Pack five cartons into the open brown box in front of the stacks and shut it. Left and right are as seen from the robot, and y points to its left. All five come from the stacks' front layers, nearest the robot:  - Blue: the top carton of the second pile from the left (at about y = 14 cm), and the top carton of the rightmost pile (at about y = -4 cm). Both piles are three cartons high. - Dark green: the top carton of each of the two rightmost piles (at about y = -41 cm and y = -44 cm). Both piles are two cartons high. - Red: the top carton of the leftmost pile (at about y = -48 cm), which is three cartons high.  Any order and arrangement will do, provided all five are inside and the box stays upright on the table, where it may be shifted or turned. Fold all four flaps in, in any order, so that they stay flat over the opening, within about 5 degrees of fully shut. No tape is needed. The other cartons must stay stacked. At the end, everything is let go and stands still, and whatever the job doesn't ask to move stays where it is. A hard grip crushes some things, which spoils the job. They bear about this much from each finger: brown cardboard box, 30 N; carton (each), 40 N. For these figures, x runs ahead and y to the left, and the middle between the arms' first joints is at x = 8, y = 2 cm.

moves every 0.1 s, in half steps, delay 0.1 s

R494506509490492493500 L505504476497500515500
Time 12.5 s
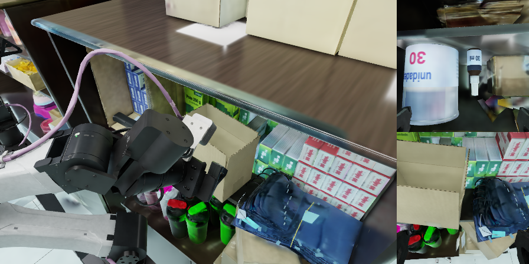C541 R505594338558553562575496434090 L325594491553553566423499563090

R489512518479482486500 L509506453494502532500
R485516527471476479500 L517508429491504544500
R489518521467478473500 L519510420489506551500
R492516516464480469500 L520520417484508552500
R497516512465482467500 L520530417482512552500
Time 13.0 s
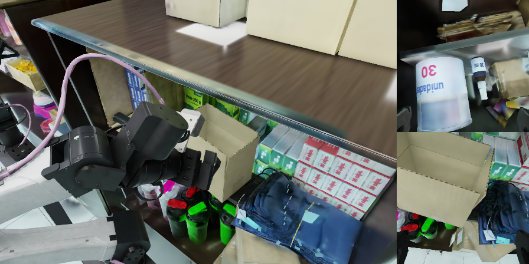C541 R501597345551557565584482450090 L326594482541564565425483564090

R500514510465482467500 L518534418482516552500
R501516512465482467500 L515532418484518552500
R501514514465482467500 L515530421486520551500
R501516517464482469500 L515528423486522551500
R502518516464482469500 L514528429488526550500
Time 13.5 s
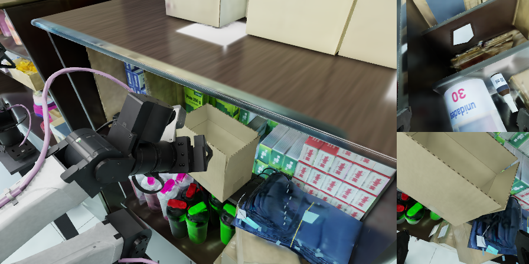C541 R497601350549562562587458474090 L331597468523578558440464572090

R504516515465484467500 L511528432489528548500
R502516516465482467500 L510526437491532547500
R501514517467480467500 L510524444492534546500
R502514516467480467500 L512520450494538545500
R499512518467478467500 L512520456496538544500
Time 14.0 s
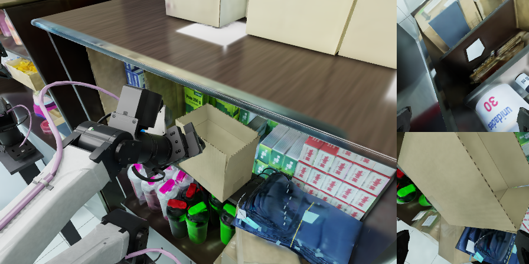C541 R493605355549567556581441500090 L334600457509584554467452581090

R500512520467476467500 L512516460497540542500
R501512522467476467500 L513514465499542541500
R510506520470476467500 L513516470498542540500
R515502519475476471500 L511514474499538536500
R517496515481480475500 L507512480497530530500
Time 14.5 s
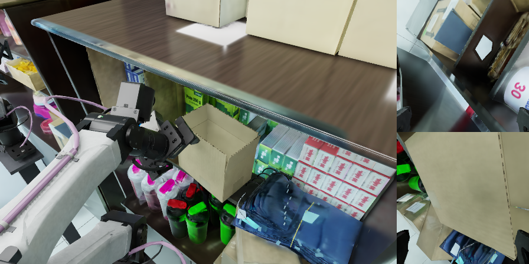C541 R492610360550571550568432528090 L339601450503584555501445584090

R517494515486482478500 L502510483498524524500
R515494513487482480500 L502510486499522521500
R517494512488482481500 L502510486500522520500
R518496511487482483500 L505508486501524522500
R514498509490486487500 L503508488501518517500
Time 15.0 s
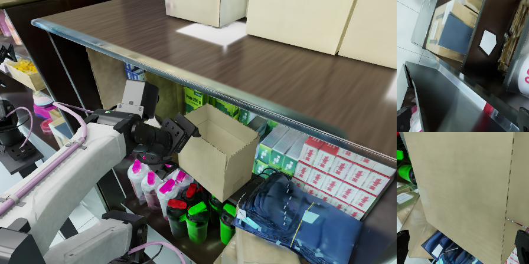C541 R494611363553570548556429543090 L341602447501583555521446581090

R508498507494490492500 L498506491500512513500
R502496503499492496500 L495506494499504508500
L495506496498502507500
L496506498499502506500
L496506498
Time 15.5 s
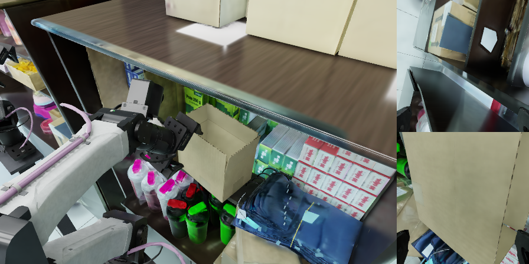C541 R495611364553570548550428548090 L341602446501583556528447580090

L496506498
L497502500
hold
hold
hold
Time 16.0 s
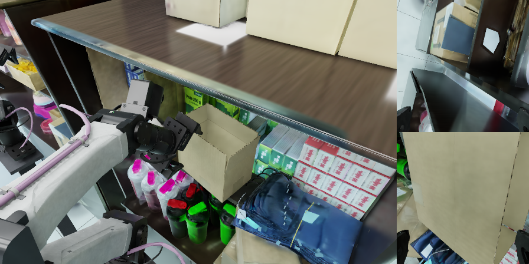C541 R495611364553569549550428548090 L341603446500584555530448580090

hold
R510510507
R518516514500502500500
R519518515
R516514518
R513514517
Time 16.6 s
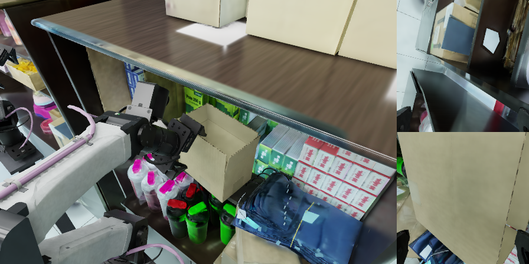C541 R498613364554570548551428548090 L341603446500583555530448580090

R512512516502500499500
R511510517
R508506514
R502508506
R496510501
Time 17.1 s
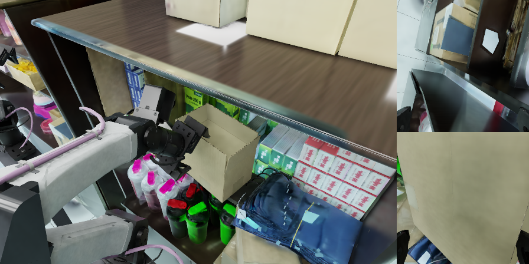C541 R500616366554570547551428548090 L341603446499583555530447580090

R493512498
R494506499500500500495
R497498502502500499495
R497498502503500500494
R497500502500500500494
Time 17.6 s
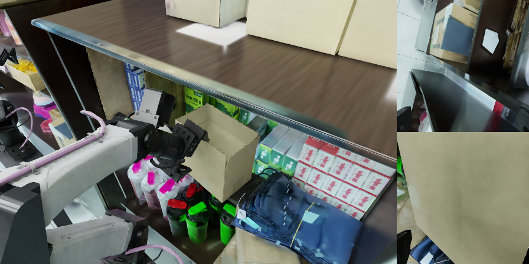C541 R500617366554570547551428548085 L341603446499583555530447580090

R496500501500500500494
R496502501500500500494
R499502498498500501494
R500502497498502501494
R500504497498502501494
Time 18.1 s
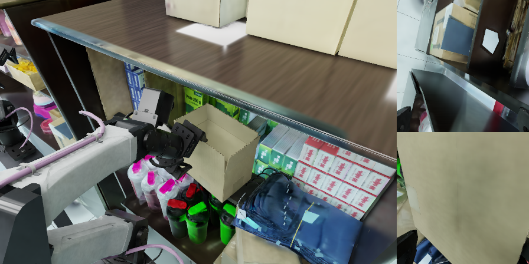C541 R499617367554569548550428548075 L341603446499583555530447580090

R500504497498502501494
R500502497498500501494
R500502497498500501494
R500502497498500501494
R499502498498500501494
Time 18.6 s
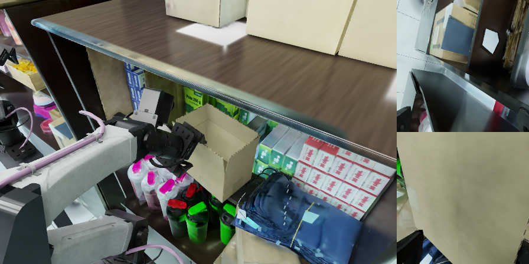C541 R499617366554569548551428547065 L341603446499583555530447580090

R499502498500500500494
R500500500500500500494
R500500500500500500494
R500500500500500500494
R500500500500500500494
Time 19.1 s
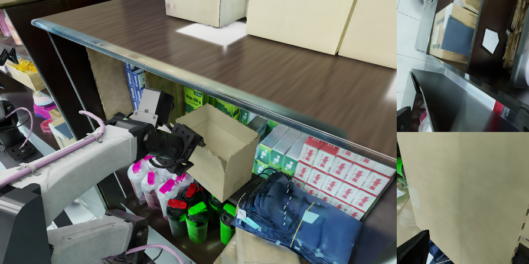C541 R499617366554570548551428548054 L341603446499583555530447580090

R501500502500500500494
R501500502500500500494
R501500502500500500494
R500498503500500500494
R500498503502500499494
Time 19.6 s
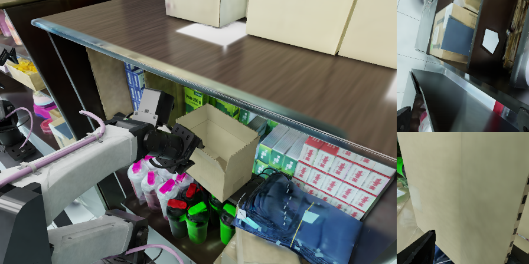C541 R499618366554570547551428548044 L341603446499583555530447580090

R501498502502500499494
R501496502502500499494
R501496502502500499494
R501496502502500499494
R501498502502500499494
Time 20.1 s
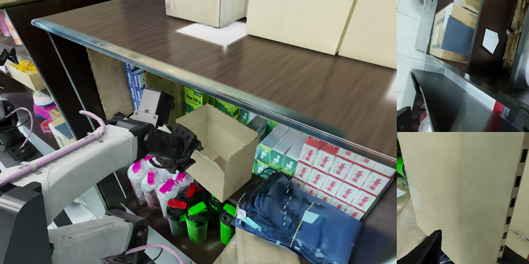C541 R499618366554570547551429548033 L341603446499583555530447580090

R501496502502500499494
R501496502502500499494
R500498500502500499494
R500498500502500499494
R500498500500500500494
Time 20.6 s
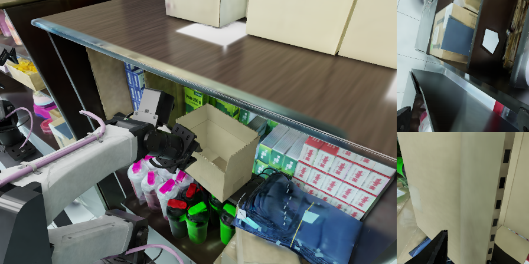C541 R499618366554570547551428548023 L341603446499583555530447580090

R500498500500500500494
R500500500500500500494
R500500500500500500494
R500500500500500500495
hold
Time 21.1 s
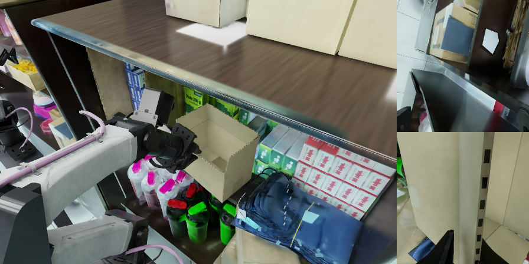C541 R499617366554570548551428548012 L341603446499583555530447580090

hold
hold
hold
R500500500500500500495
R500500500500500500495
R500500500500500500495
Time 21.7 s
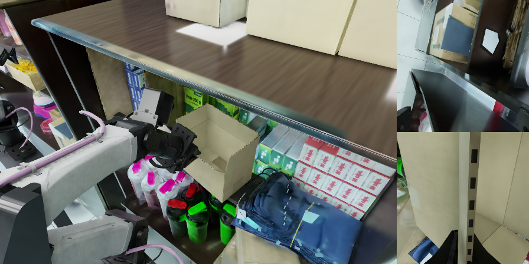C541 R499617366554570548551428548005 L341603446499583555530447580090

hold
hold
hold
R500500500500500500507
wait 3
R496500505500496500500 L502500499501506504500
R492500509500492500500 L505500496500510507500
R488500514500490500500 L506500495502514509500
R485500519500486500500 L505502494501514512500
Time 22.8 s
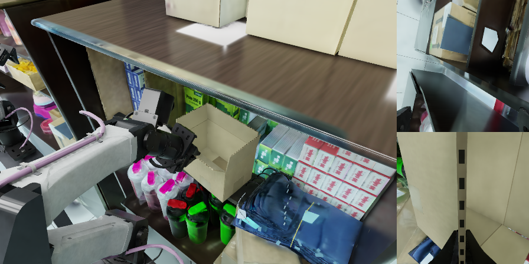C541 R499617366554570548551428548003 L342603446500583556532447578090

R481500522500486500500 L501504492500514513500
R483500523500486500500 L501504492500516513500
R486500518500488500500 L498502494498510511500
R491500514500490500500 L498502494499506508500
R493500510500492500500 L496504495498504507500
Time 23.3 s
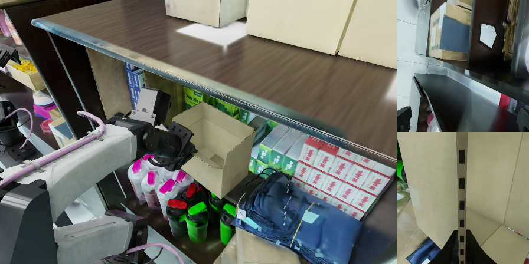C541 R497618368552569550548428550003 L343603445501582557541447574090

R493500510501492502500 L494502495
R493500510501492502500 L494504495
R493500510501492502500 L495504496
R496500508 L496502495
R496500505 L498502497
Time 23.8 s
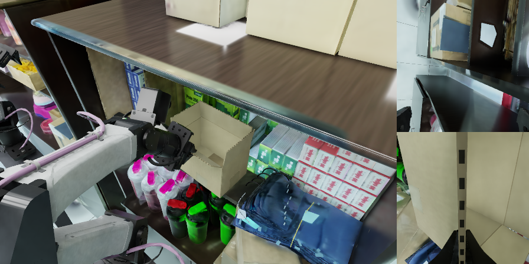C541 R497618369550570551547428551003 L343603445501582557543448574090

hold
hold
hold
hold
R502500499500502500518 L506500495503514508500
R502500499500502500518 L513502490505528516500
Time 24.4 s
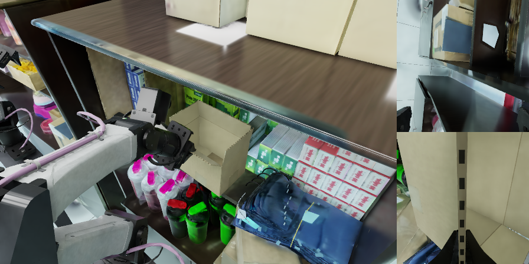C541 R496617369550569552547428551006 L342603445500582557544449574090

R502500499500502500530 L519504485507540522500
R500502497497500500519 L523504485507544525500
R487512483497500500510 L522506486505546526500
R473522468 L520506487505546526500
R464534457 L516506488507544525500
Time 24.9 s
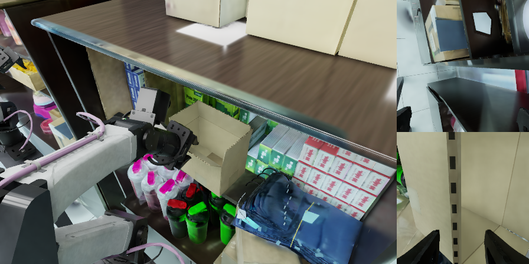C541 R495618370549569554545427552038 L346604442504580560568454557090

R467538450498506501500 L516506488508546527500
R480546457496510501500 L519506488508548527500
R489556463494510502500 L522508489508550524500
R498544471494510502500 L520508490508548524500
R504524482497510500500 L520508490508546524500
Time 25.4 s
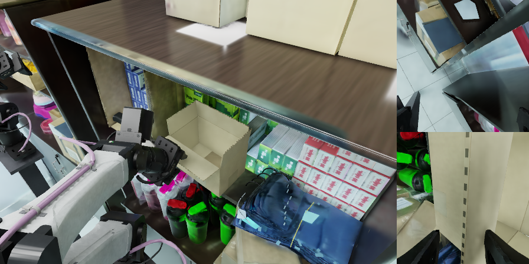C541 R488625364548569555544427553038 L350605439511578561588464531090

R498484481500508500500 L526508488509550521500
R492458476502508499500 L524510489507550520500
R493436478509508498500 L517510492506540518500
R501426484516510498500 L520510493507540515500
R509436486516512498500 L522508493506538511500
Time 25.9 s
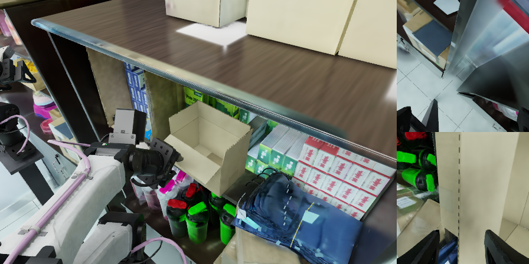C541 R486621362548567556544426551038 L353608437518578559597476501090

R509460486509512498500 L516504495505526506500
R507462490510510497500 L518500497504522505500
R508464494510510497500 L519500498504520502500
R509460496513510497500 L519502498504520502500
R510458497513508497500 L511500502504512502500
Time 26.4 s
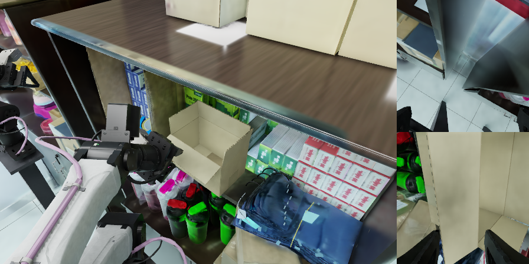C541 R487615361550562560545422544038 L356609435525579556597482483090

R508460497513508497500 L510498503506510501500
R508462497513508497500 L510496503506510501500
R508462497513508497500 L508496504506510501500
R509462498512508499500 L510496503506510501500
R509466498510508500500 L510496503506508498500
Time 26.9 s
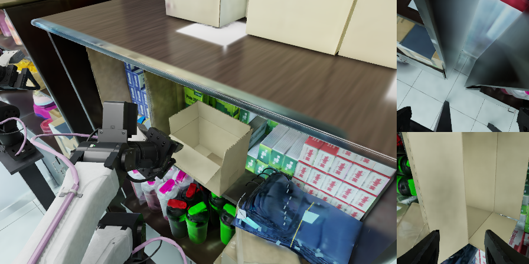C541 R487611361552558563544419538038 L357610435526579555596484477090

R508472497509506498500 L508496504505506496500
R506478495507506500500 L505496506
R506480495507506500500 L506494505
R506482495504506499500 L512494503504506495500
R508484497504506499500 L512494503504504495500
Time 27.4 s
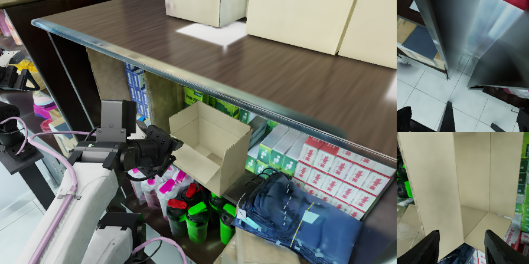C541 R487609361552556564544418536038 L357610435526579556596486475090

R506484495504506499500 L508494504
R505490496 L504496505
R503494498 L498498504500494497500
hold
hold
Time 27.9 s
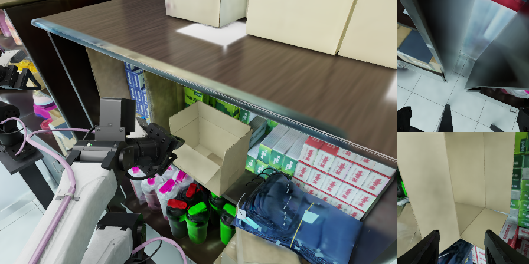C541 R488607361554555564545417533038 L358609435529578556595485472090

hold
hold
hold
R481500517512500509500 L510502497504514505500
R460498533525502519500 L522504496506530508500
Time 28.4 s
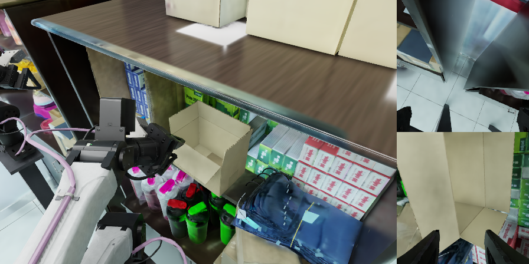C541 R488607361554555564545417533038 L358609435529578556595484473090

R448498547535504526500 L534504495510544510500
R449496552541510531500 L535504496516546511500
R453498551544516534506 L541500494517552509500
R453502551545516536506 L547498492519556508500
R452502552548516536505 L544494494522552506500
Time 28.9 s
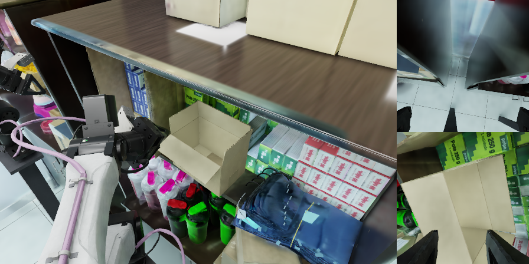C541 R476605369545549575557420519042 L365611434540576551585490448090

R452498552549516535500 L548494491524554505500
R453494554551516537500 L553490484525556503500
R453490554552516538500 L555488483524556502500
R452488556553516540500 L552484486526552501500
R452488559555514539500 L547484489527546499500
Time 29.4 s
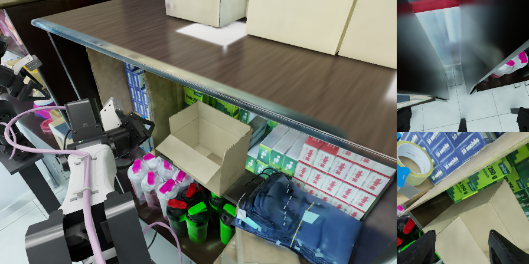C541 R465606379540539583572431498045 L374611431555572542562499421090

R453488564555514539505 L550484480528550497500
R454488565556514540505 L552482476528552497500
R452482569557514542500 L549480475528550494500
R452482572558512544500 L549476472530550493500
R470476550548510534500 L537482479524538495500
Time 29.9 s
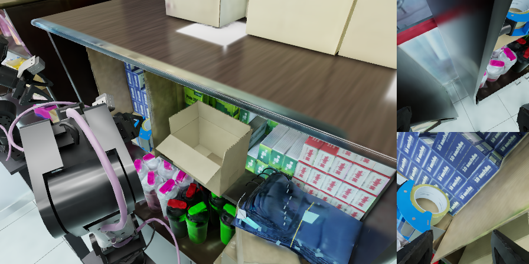C541 R454610392539526588582447479049 L382609427568565534536510407090

R470466556549510535500 L535480473522538493500
R464458562553510537500 L534478472524538492500
R468468554544508532500 L529482475520534493500
R467480553543506530500 L528480474522534493500
R467478555544508532500 L528478471524534492500
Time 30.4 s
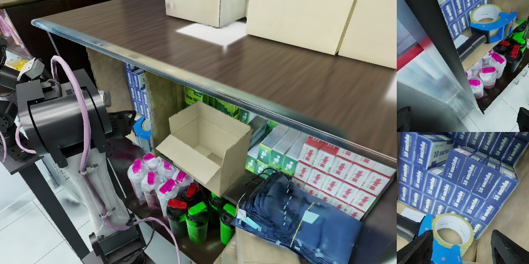C541 R447610404541513590588467465049 L388607422576560524515521403090

R469482551538506527500 L525480471521532491500
R472488556535508523500 L522480473521530491500
R478488560533510520500 L518480481523526490500
R475494572533512517500 L520478477524530492500
R480502576527516512500 L519478473526532491500
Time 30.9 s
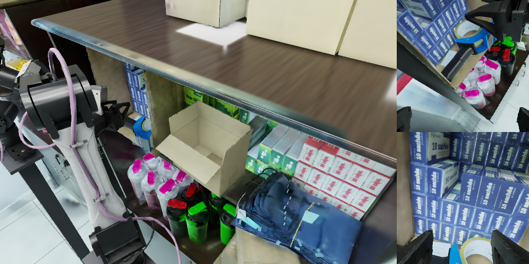C541 R440609417544500590589488456049 L392604417582554515498530405090

R489502574520518507500 L518476471526532491500
R493504576516520501500 L516476468528532491500
R505506549508516497500 L511482479521524491500
R512514549501516492500 L508478481521522491500
R516518548497514490500 L507478487523520490500
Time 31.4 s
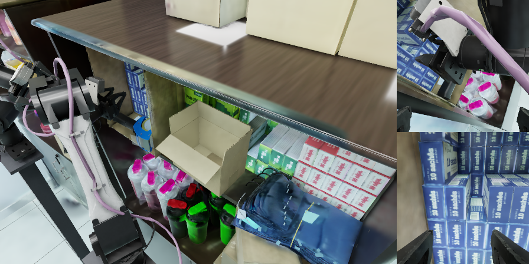C541 R435609432553491584585501447049 L395602412587550506482542411090

R513516560498514491500 L508476481523522490500
R513522550496512491500 L508476481520522490500
R519526538492508489500 L507474482520520490500
R522526529489504488500 L506472485517518489500
R524526525489502488500 L505472484517518489500
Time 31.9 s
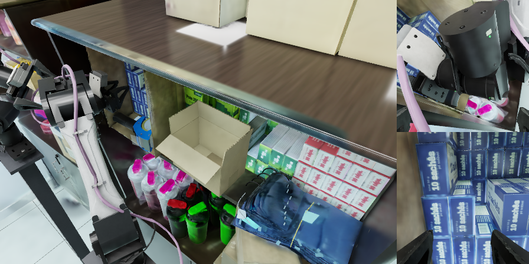C541 R436608441559488579580504440049 L395600410588547503475552418090

R521526524490500490500 L505472484514516489500
R515526523490498490500 L504472482513516490500
R510528523490496490500 L503472485510514490500
R510528523490496490500 L502470489510512490500
R511526524490496490500 L503468488510512490500
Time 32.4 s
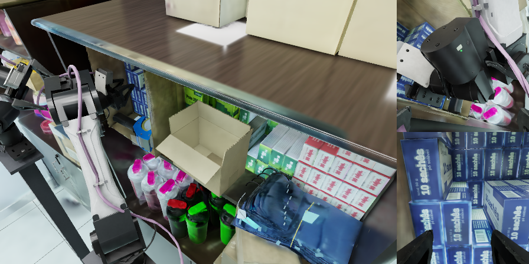C541 R440608445562488578579503438049 L396598409589545500471558424090

R510528520491496492500 L503470488509510488500
R507526515491496492500 L502470489507508490500
R503526510491496492500 L502472493506506491500
R499526508491494492500 L502474499504504492500
R499526508491494492500 L502474499504502492500
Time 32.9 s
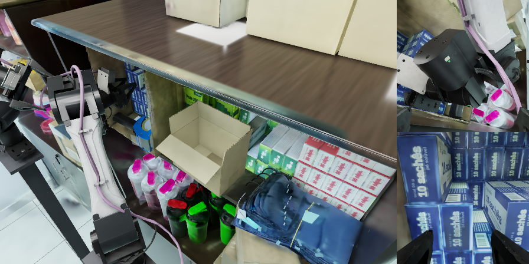C541 R441608446562488578578502438049 L396598407590544497468560427090

R500526507491494492500 L502474499502502493500
R502524506492496493500 L502476496502504493500
R502518503494498495500 L502484499
R503510500 L502496499
R502506499
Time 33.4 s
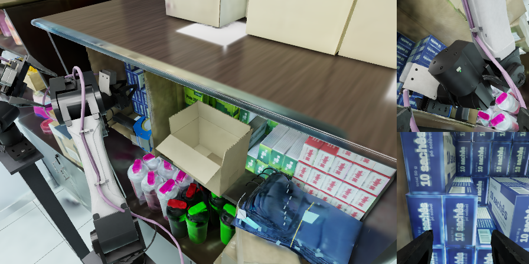C541 R441611448560489579580499440049 L396594407591540497470563428090

R500504497 L500502497
R500502497
hold
hold
hold
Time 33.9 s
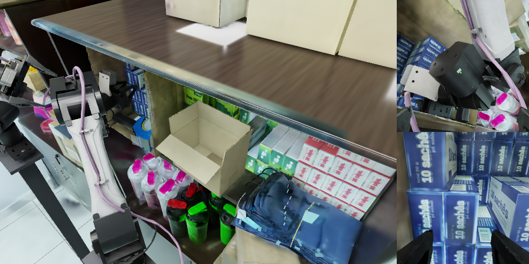C541 R441612448559489580580497440049 L396594407592540496470563429090

hold
R504500505
R508502511
R511504517
R513504523
R506498521
R499492516
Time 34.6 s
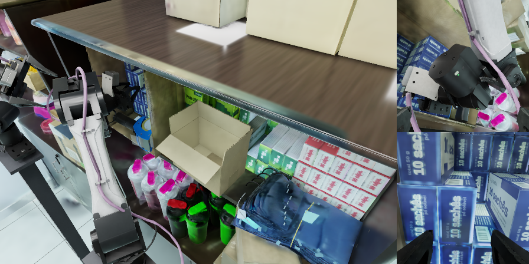C541 R443614449560490579579495439049 L396594407591540496469563429090

R499488516505498504500
R503488520505498504500
R507488522505498504500
R510490523505498504500
R507492520505498504500
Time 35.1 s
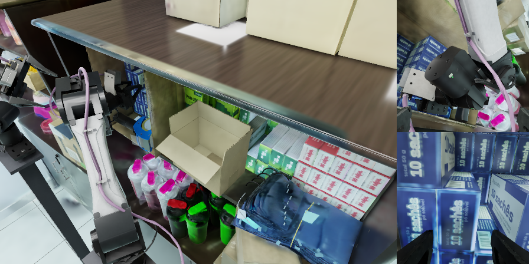C541 R445613451560490579579494439049 L396594407591540496469563429090

R503492520506498505500
R504492522506498505500
R506492521506498505500
R507492515506498505500
R504492512506498505500
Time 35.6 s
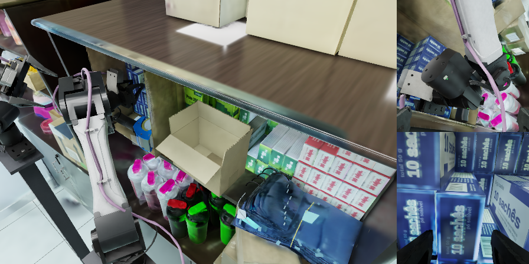C541 R446614453560490579579494439049 L396594407591540496469563429090

R503492510506498505495
R503492510506498505495
R503492510505500504494
R503492508505500504494
R504492505504500502494
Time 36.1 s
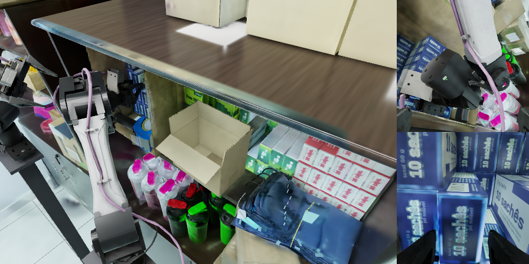C541 R446614454559490580580495440042 L396594407591540496469563429090

R501492504503500500494
R501492502503500500494
R501492502503500500494
R500492500501500502494
R497494500501500502494
